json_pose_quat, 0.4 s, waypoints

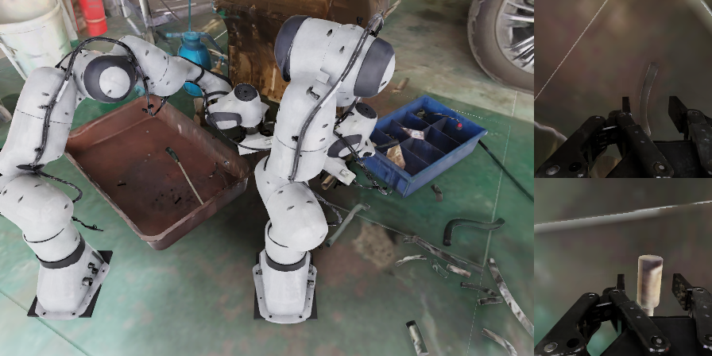R 337 -466 30, 12 17 -98, 55 81 21, 54. L 503 -196 23, 29 -3 -96, -24 97 -10, 45. Camera -535 -265 991, 68 1 -74, 1 -100 0
{"right": {"position": [0.337, -0.466, 0.030], "rotation": [0.031, 0.294, 0.950, 0.101], "gripper": 0.054}, "left": {"position": [0.503, -0.196, 0.023], "rotation": [0.146, -0.128, 0.980, -0.034], "gripper": 0.045}}

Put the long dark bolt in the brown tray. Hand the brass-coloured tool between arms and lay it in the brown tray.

{"right": {"position": [0.339, -0.466, 0.027], "rotation": [0.032, 0.297, 0.949, 0.098], "gripper": 0.002}, "left": {"position": [0.505, -0.198, 0.019], "rotation": [0.145, -0.127, 0.981, -0.034], "gripper": 0.000}}
